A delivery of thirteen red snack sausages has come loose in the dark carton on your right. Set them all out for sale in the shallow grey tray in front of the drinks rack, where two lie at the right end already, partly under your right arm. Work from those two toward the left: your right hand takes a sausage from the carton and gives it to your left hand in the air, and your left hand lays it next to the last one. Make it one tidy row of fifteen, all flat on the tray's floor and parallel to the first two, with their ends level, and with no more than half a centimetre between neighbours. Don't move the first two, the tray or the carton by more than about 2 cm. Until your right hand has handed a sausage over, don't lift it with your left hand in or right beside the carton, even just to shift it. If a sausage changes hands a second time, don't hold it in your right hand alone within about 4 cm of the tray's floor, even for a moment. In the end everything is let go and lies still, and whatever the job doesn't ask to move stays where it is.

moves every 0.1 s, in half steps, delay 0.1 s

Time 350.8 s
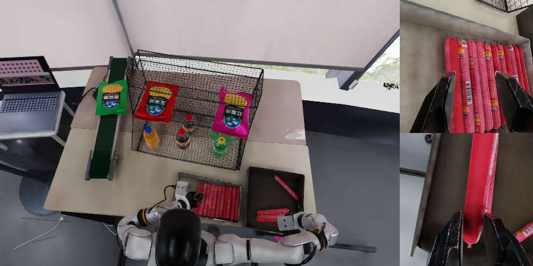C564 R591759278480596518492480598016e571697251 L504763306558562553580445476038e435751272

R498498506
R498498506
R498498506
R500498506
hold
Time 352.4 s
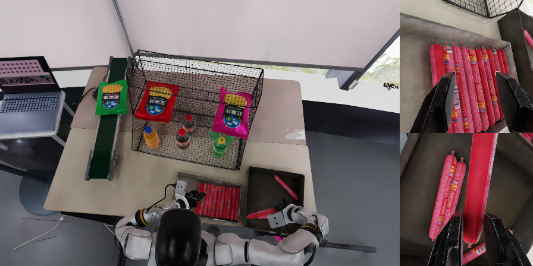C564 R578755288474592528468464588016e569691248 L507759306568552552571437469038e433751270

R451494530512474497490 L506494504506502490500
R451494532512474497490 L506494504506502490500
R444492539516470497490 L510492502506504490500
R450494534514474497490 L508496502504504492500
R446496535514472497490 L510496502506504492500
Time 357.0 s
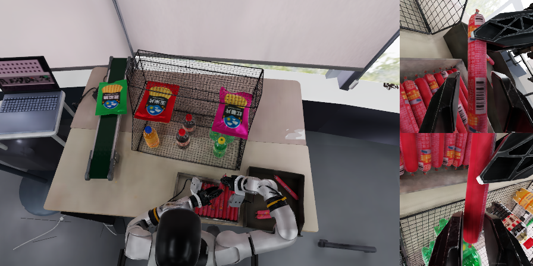C564 R528753317446577535418443498016e572706264 L527755309588517544541424449024e443755271

L502498502502500500491
L500500502500500502494
L500500502500500502494
L500500502500500500494
R500500500498500500514
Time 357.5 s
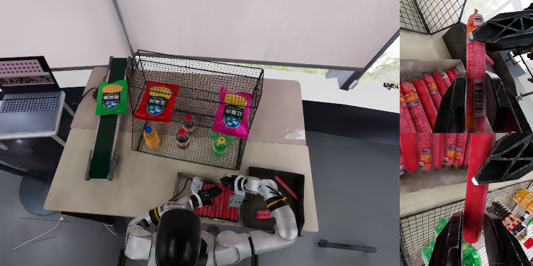C564 R528753317446577535418443498016e572706264 L527755309588517544540424449016e444755271

R498500500498500500509
R498500500500500500505
L502496502
L502496502
L500496502
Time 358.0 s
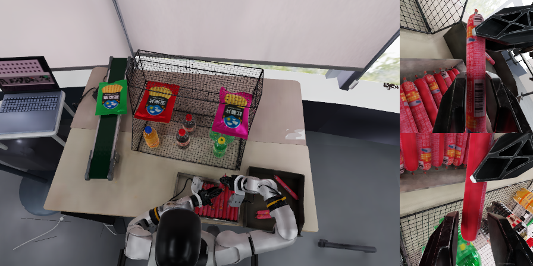C564 R528753317447577535418443498025e572706263 L527756309588518544541424449016e444755271

R512486491498504500511
R525474485496508500511
R537476482492522500506 L490500498498498504490
R541484484490532500500 L478502499496496508490
R549494482488540501500 L454510498493490518504
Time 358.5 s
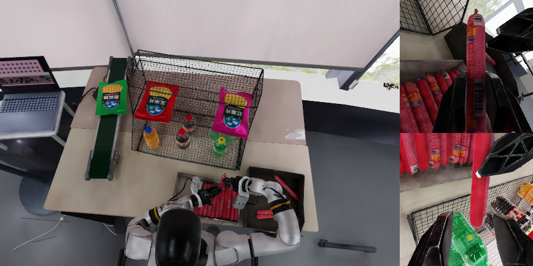C564 R533749315450578538417444507035e572701259 L526756309588519545542425449015e443754271

R553502480488542501500 L436516497489488527500
R561506475488544501500 L430518495485486531490
R563508475488544501500 L430518495485486529490
R569512471488542501500 L434520495485484529504
R573514469488542501500 L436524495485484531500
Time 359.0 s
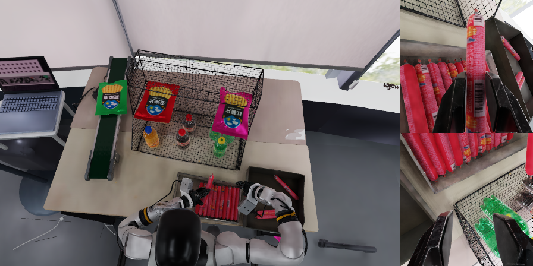C564 R547749310465582545424447538035e569692250 L512759309577539551561432460015e435752270

R549512478490528500500 L460516496489490521490
R551514480490528500500 L464520496489490521490
R563518473490534498500 L460524498487486525504
R557516475490530498500 L466518500491490522500
R559518473490530498500 L472518499491490522490
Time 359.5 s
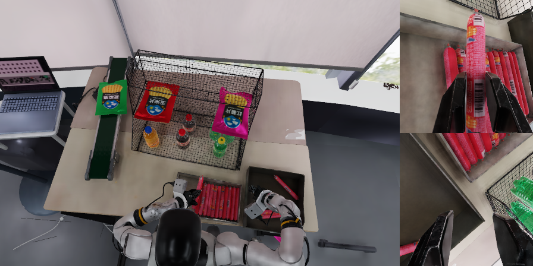C564 R559751305477585547435451558035e566688246 L503763309563556553576441472015e432750270

R567522469490534498500 L470522499489488525490
R561518471490530498500 L476520497491490520504
R563518471490532498500 L480524495489490523500
R571522467488534499500 L482528497489488525490
R559520469490528496500 L486524497491490520490
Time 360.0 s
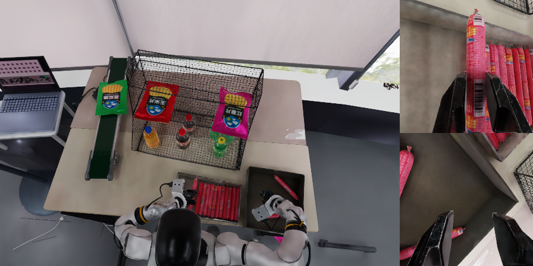C564 R570754300487588545450454573035e566686245 L498766309549568554586453482015e433749272

R563520469490532496500 L490534496493494514504
R566524465488536497500 L498540498496498508500
R561520469490530496500 L500532500498498504490
R553520470490528496500 L500526500
R551522470490528496500 L500522500500498502504
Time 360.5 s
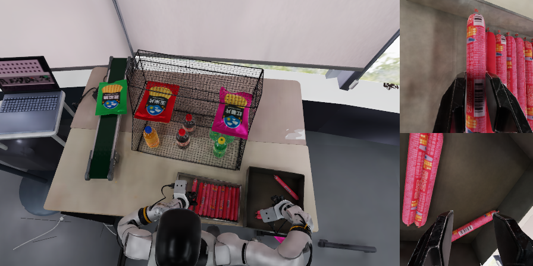C564 R582757295497591542466459585035e566687246 L498772308543574552590458486015e435751272

R551522470488528497500 L500522500
R541516474490522498500 L498518500500498502490
R535514476492520498500 L498514500
R531514477492518496500 L498512500500500502504
R529514477492516496500 L498512500
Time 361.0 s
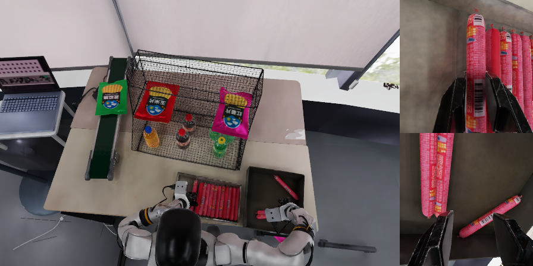C564 R589760292503592538480463591035e567688247 L499775308543573553590458486015e436752271

R529512479492514496500 L496512498500500502490
R527512479492514498500 L496512498
R527512479492514498500 L496510498500498504504
R525512477492514496500 L496510500
R521510479492512496500 L496510498498498504490
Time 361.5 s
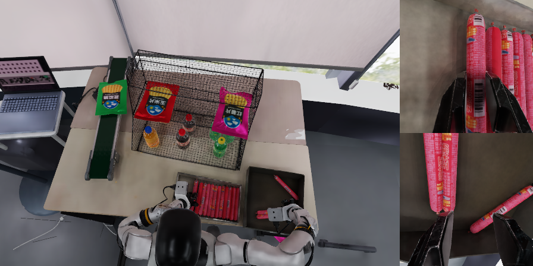C564 R592762291507593536488465593035e568690247 L499776308543573553589458485015e436752270

R517506481494508496500 L496508498
R511506483494504498500 L496508498498500502504
R511506483494504498500 L496506498
R511506483494504498500 L498504498500500500490
R509506484494504498500 L498504498
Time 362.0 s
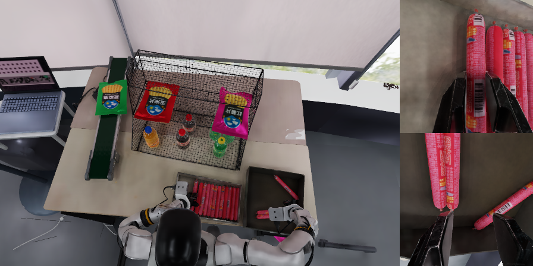C564 R594762290509593534491466594035e568690248 L499776308543574553590458486015e436752270

R507504488 L498504498500500502504
R504502494 L498504498
R504500496 L498504498498500502490
hold
L498502498498500502504
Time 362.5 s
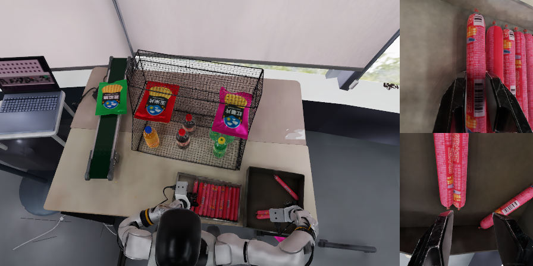C564 R595763289510594532492468595035e568690248 L499776308543573553590458486015e436752270

hold
L498502500500500500490
R486500493500496506500 L498498492
R471500485500494510500 L497496486500498500504
R457500478501490520500 L497496486500500502507
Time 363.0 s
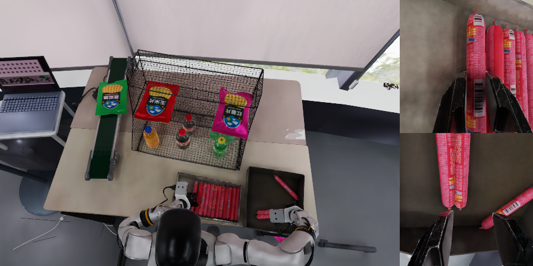C564 R594763288508594532492468594035e568690248 L499776307542574553590458486015e436752270

R449502474499488526500 L500496492
R459502476497488528500 L502496496502500498514
R471498481497488526500 L504494498502500498505
R483498487497490522500 L504496500
R487496489499490520500 L502496500
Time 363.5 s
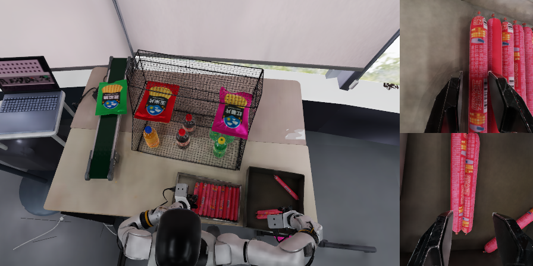C564 R586763284488594532490467594035e568690248 L499776306542574553590459486022e436752269

R494496492499494514500 L504492500
R498496494500496508500 L506488502
R498506498500500504492 L512486499500500498507
R496514502500500502492 L518486499500500496507
R496514502498500502489 L520488499
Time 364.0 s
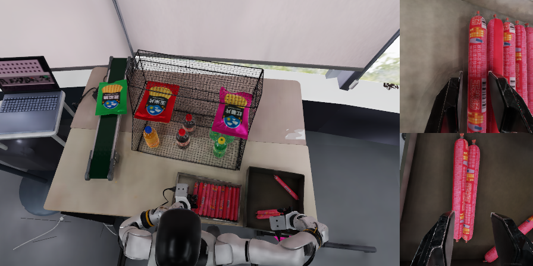C564 R585762283479593532490466593030e570693249 L499775306540575553591461487025e437753270

R498508498498500500493 L516490501
R498504498498500500483 L510490502
R500500498500500500485 L508488502
R500500498500500500493 L502480504
L500472504
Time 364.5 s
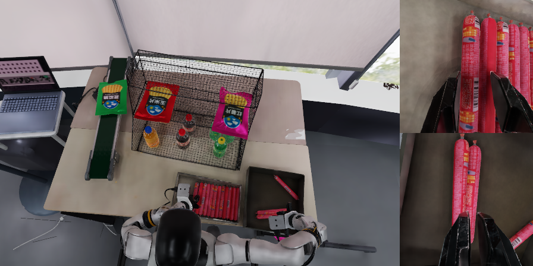C564 R584764284479593531490466594005e570694249 L500775305540575552591461488027e438753270

R506484496 L500458504505506486500
R510466496502500500500 L500450504509510478500
R512442499510500502500 L502442504513514469511
R508428504516500503500 L504440502514516463511
R502448506514500503500 L506456502511512473506
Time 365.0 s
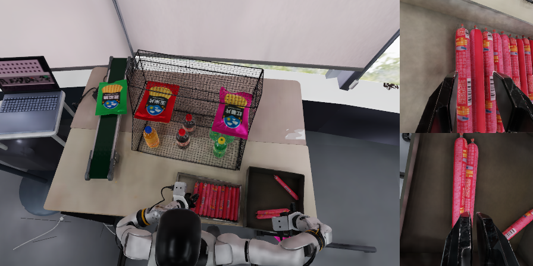C564 R586757282479592533490464593004e569692249 L499767306551568553585452481035e434751271

R498476506508500504500 L508470502505506484500
R498494506 L508482504504502492500
R500496504 L506486504504500494500
R498498504 L506488504504500494500
R498498504 L504488504502500494500
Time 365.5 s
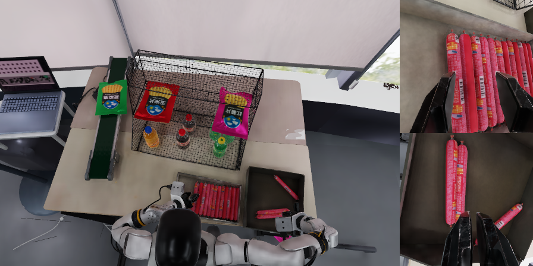C564 R587753283478590537491460591004e569691248 L499764305557563552581446476038e430749269

R498498504 L502490504
L502494502
hold
hold
hold
R508510500496500496523
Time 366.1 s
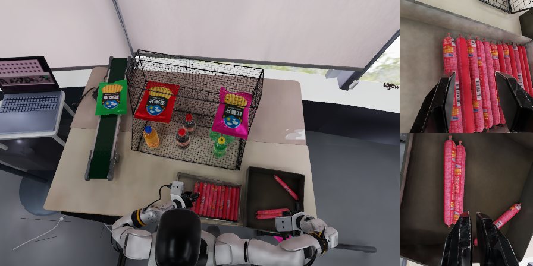C564 R586752283478590538491459591004e569691248 L500763306558561553580445476038e430749269

R516518499492500494523
R528538499483502489512
R536552498477504485500
R532562499471504483500
R528564499471506481500
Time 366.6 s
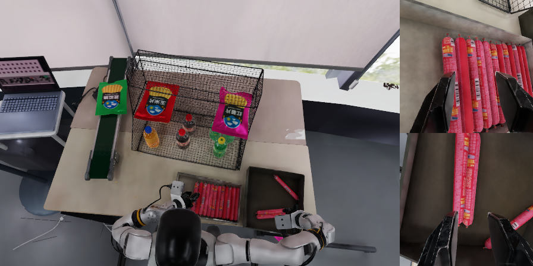C564 R590760283483595527489471595026e570695250 L500763306559561553580444476038e430749270

R522558501473506481500
R514554501473504483500
R510544500481502489500
R508536500492500492500
R506526500
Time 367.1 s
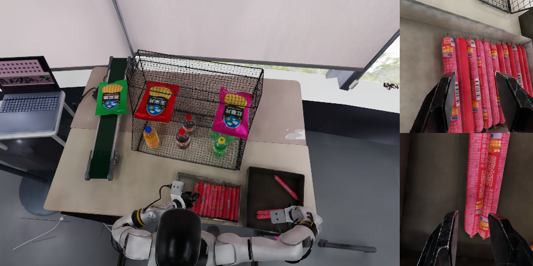C564 R592773283492599511490489599026e572701253 L500763306559561553580444476038e430749270

R508522498
R506520498
R504524496
R504522494
R504522492494500496500
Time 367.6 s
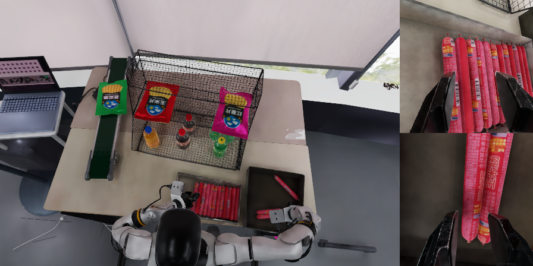C564 R592774284492599512489487599026e573703254 L500763306559561553580444476038e430749270

R502520494494500496495
R502520498494500498495
R502520498494500498483
R502520500494502498485
R498518498494502498493
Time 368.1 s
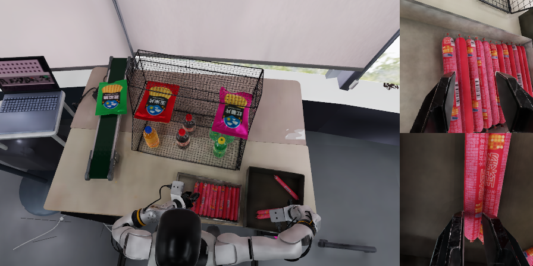C564 R593775285493599511489488599014e573703254 L500763306559561553580444476038e430749270

R498516496496500498495
R498498496498500500495
R498478496500500500494
R496452498512500501490
R498430502524500503490
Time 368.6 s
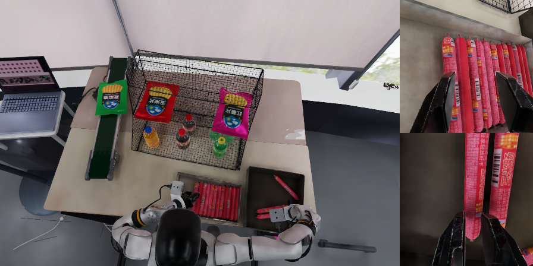C564 R593772285494599511490488599012e572702254 L500763306559561553580444476038e430749270

R494424506532498505490
R492424504534498506490
R494452502522498505490
R494482500508500504490
hold
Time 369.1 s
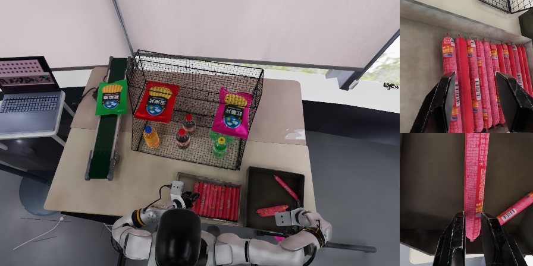C564 R593758285492595530490469594012e569693249 L500763306559561553580444476038e430749270

hold
hold
R504500498
hold
hold
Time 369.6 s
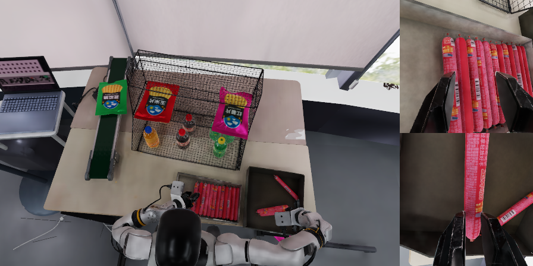C564 R593758285492595531490469594012e570693249 L500763306559561553580444476038e430749270

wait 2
R500514496494500498490
R500530492486500499490
R498550490476498499490
R497562488468498497490
R502554490474500495490
R506544492480500495490
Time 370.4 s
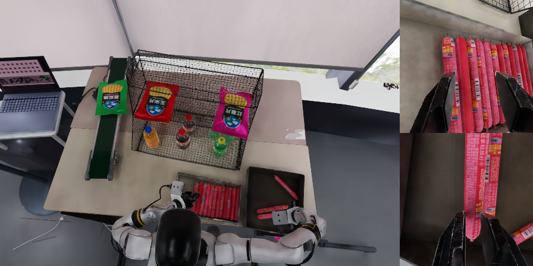C564 R592767283492598516490483598012e571697251 L500763306559561553580444476038e430749270

R504534496488498497490
R502528500494498498490
R502514500500498498518
R502506500500498498518
R500502498498498498513
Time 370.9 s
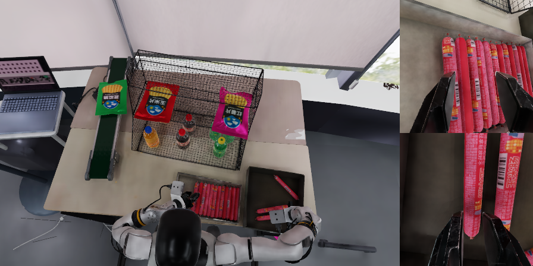C564 R593773283493599510491489599021e572701253 L500763306559561553580444476038e430749270

hold
hold
hold
hold
R500506500
